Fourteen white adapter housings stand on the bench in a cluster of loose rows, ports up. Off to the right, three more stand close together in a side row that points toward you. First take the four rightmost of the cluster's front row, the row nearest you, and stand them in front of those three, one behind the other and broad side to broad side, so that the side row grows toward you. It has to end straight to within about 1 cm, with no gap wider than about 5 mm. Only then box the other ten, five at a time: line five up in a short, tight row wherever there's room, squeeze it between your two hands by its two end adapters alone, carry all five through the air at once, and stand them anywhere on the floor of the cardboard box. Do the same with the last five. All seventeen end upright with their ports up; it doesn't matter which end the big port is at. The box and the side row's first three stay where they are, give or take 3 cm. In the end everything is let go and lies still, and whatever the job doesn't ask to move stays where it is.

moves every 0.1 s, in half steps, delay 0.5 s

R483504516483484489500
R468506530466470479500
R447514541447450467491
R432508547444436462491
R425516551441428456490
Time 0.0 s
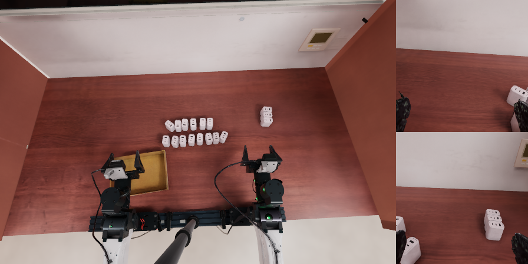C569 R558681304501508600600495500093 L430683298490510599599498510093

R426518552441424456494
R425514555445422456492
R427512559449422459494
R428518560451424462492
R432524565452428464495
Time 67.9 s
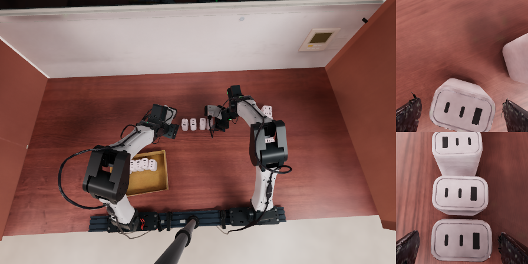C569 R514721345439580501502501600070 L466721340517589542593500463072

R502500499500500500488 L500500500500500500487
R490492503503496501490 L506490511502518499490
R480484504504490500490 L513482520504534498490
R479484507504490500490 L525482521504550498490
R481484510505490502490 L532482522504558495490
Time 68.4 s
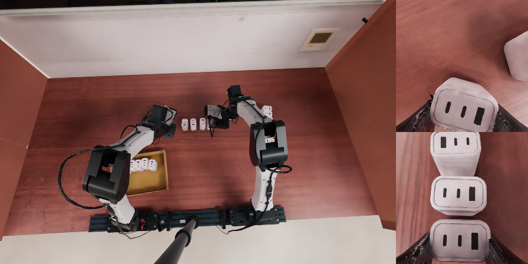C569 R514721345439580501503501600043 L466722340517589542593500463044

R479486511507490501490 L535482520506562495490
R478486509507490501490 L536482517506564495490
R478484509507490501490 L538482516506566495490
R478484509505488502490 L540482515506566495490
R478484509505488502490 L541484514508566494490
R478484509507488501490 L540484515508566494490
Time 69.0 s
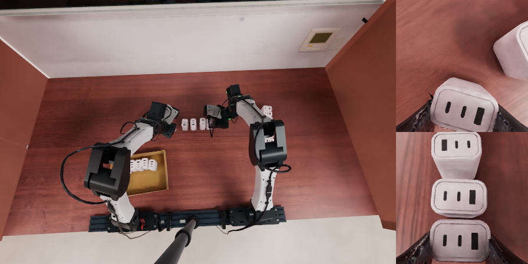C569 R514721345440580500501501600043 L468722341524590537584500446044

R475484509508490503490 L541484514507566492490
R475484509508490503490 L543484513509566491490
R477484512508492503490 L547484512509548491490
R477484517508494503490 L549484511510530493490
R468480512507494505490 L552480504509520491490
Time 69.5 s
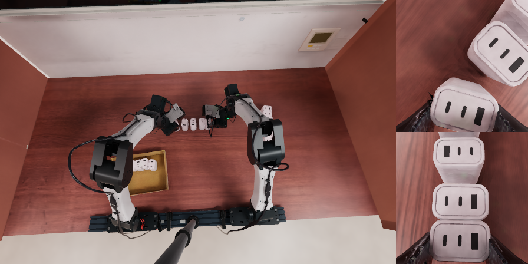C569 R512721345440580497498502600043 L472722343536590524559498420044

R458478506506490508490 L560476502507518487490
R462484497504492507490 L547482496502516487490
R470492491501494506490 L534488491501512488490
R472492490499494507490 L532488492501512488490
R472490490499492507490 L532488492501512488490
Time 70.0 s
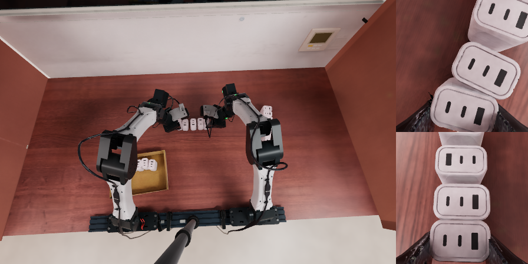C569 R510721345440580497496501600043 L477722344541590515536499407044

R470490491499492507490 L532488492501512488490
R470490491499492507490 L532488492501512488490
R470488491499492507490 L532488492501512488490
R470490491499492507490 L532488492501510488490
R472488494501494506490 L532488492501510488490
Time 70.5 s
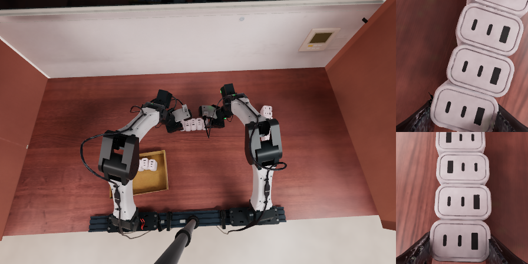C569 R508721345440580496495501600043 L480722343542590514533499406044

R472488494501494506490 L530488493501508488490
R472490494501494506490 L530488493499508489490
R471490493501494506490 L530488493499508489490
R471438501509494509490 L532438506509508486490
R471388513517494511490 L533388516517508484490
R466350509519494510490 L532350513516508483490
R463318511523494513490 L531316516522506482490
R441326477521492514490 L509326482519506481490
R420354443514490513490 L487354446513508482490
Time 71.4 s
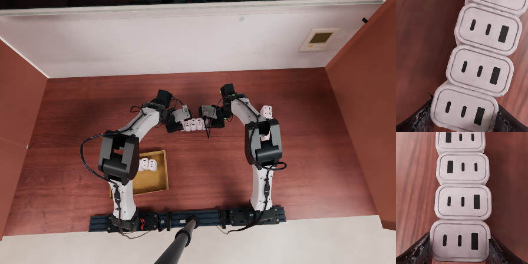C569 R508721345440580496495501600043 L480722343542589514532500405044

R395398413509488513490 L459400418509506482490
R386434395505490513490 L449440403507504483490
R382456388503490514490 L442466395505504484490
R386460386501492515490 L443474396507504483490
R388456385499494516490 L443476392507506483490
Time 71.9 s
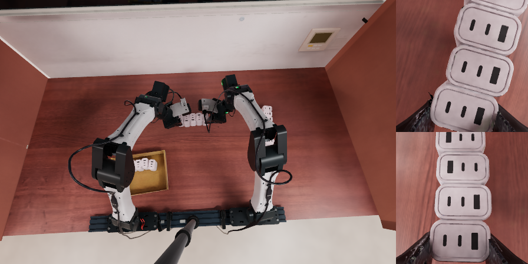C569 R507702343440580498494498600043 L478703341543589516532502405044

R388452385499496516490 L444478389505506484490
R390450384499496516490 L443480387505506484490
R390448386498496517490 L443484387505506484490
R391446388499498519490 L445488391505506484490
R391444390499498519490 L446490393505506484490
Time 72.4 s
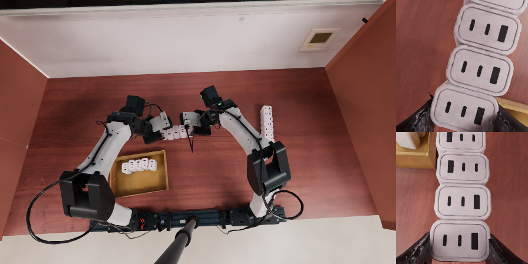C569 R488697325440580497487494599043 L460698321542589517536501407044

R391452390498498517490 L446490393507506483490
R390460393497498515490 L447492395509506482490
R387458401498500517490 L452498401510508484490
R384456412499502519490 L458504407510508485490
R411482434495502516490 L478520432511510487490
